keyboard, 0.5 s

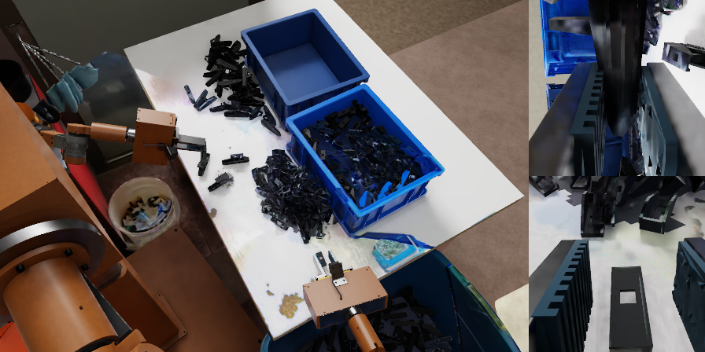R 140 955 346, -26 41 87, 96 1 28, 28. L -169 878 625, 95 32 6, -31 95 -9, 11. Camera 988, 0 86 52, 100 0 0

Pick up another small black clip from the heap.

R> r7 s3 k8 l2 z2 L> x11
